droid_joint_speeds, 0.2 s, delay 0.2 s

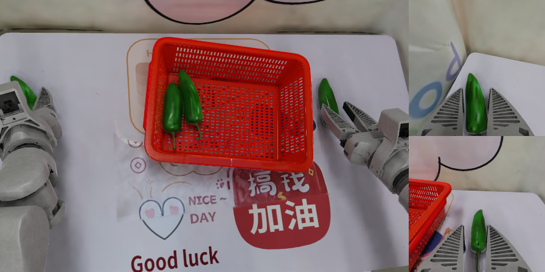R joints -89 -13 16 -128 12 -61 9, 526 -351 61, 77 0 -64, 0 -100 -1, 48. L joints 65 7 -3 -107 -28 66 27, 632 306 37, 68 15 -71, 21 -98 0, 57. Camera 328 129 799, 23 -21 -95, -17 -97 18

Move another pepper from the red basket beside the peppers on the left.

[0.00, 0.00, 0.00, 0.00, 0.00, 0.00, 0.00, 0.59, 0.54, 0.04, 0.25, -0.71, 0.08, -0.46, 0.14, 0.52]
